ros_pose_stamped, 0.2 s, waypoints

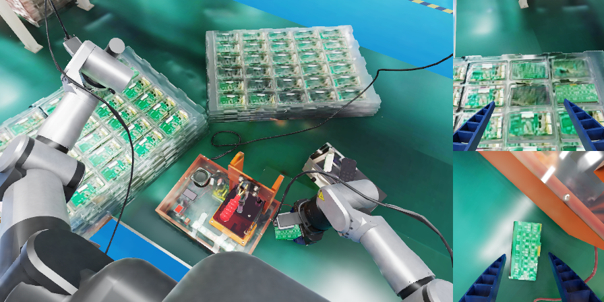R 380 -71 37, -15 18 -97, 77 64 0, 62. L 421 693 246, 17 69 -70, 97 -24 0, 101. Camera 109 18 917, 41 23 -88, 50 -87 0
right_pose: {position: {x: 0.3801, y: -0.0712, z: 0.0370}, orientation: {x: -0.424, y: -0.898, z: -0.051, w: 0.108}}
right_gripper: {position: 0.0618}
left_pose: {position: {x: 0.4211, y: 0.6927, z: 0.2460}, orientation: {x: -0.728, y: -0.568, z: -0.303, w: 0.236}}
left_gripper: {position: 0.1012}

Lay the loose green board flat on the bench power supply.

right_pose: {position: {x: 0.3781, y: -0.0716, z: 0.0301}, orientation: {x: -0.428, y: -0.895, z: -0.050, w: 0.112}}
right_gripper: {position: 0.0625}
left_pose: {position: {x: 0.4212, y: 0.6928, z: 0.2462}, orientation: {x: -0.728, y: -0.568, z: -0.303, w: 0.236}}
left_gripper: {position: 0.1022}
